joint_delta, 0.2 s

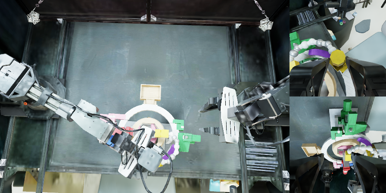R joints 34 -25 11 -14 80 -142, -133 -179 330, -2 45 -89, -100 5 4, 48. L joints -27 13 -13 0 45 -1, -260 -40 271, -32 -62 -71, -89 46 0, 30. Camera -254 -10 1008, 27 1 -96, 4 -100 0

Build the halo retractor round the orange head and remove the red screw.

R504523503493495504501 L500497510502490500470
